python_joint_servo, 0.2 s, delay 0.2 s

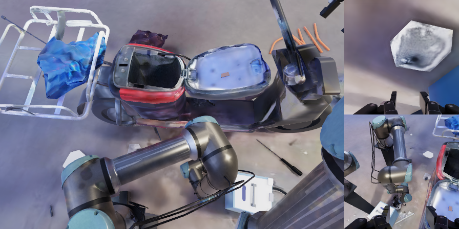R joints 70 -66 46 -38 -72 37, 538 -238 1036, -36 46 -81, 86 50 -10, 62. L joints 34 13 87 -179 -129 98, 197 -78 78, -61 -23 -76, 47 -88 -11, 40. Camera 93 28 1397, 41 16 -90, 17 -98 -9
right.servo_j([1.223, -1.149, 0.796, -0.668, -1.256, 0.642])
right.gripper.move(0.062)
left.servo_j([0.598, 0.229, 1.518, -3.120, -2.257, 1.708])
left.gripper.move(0.040)

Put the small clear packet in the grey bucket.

left.servo_j([0.542, 0.342, 1.405, -3.153, -2.251, 1.830])
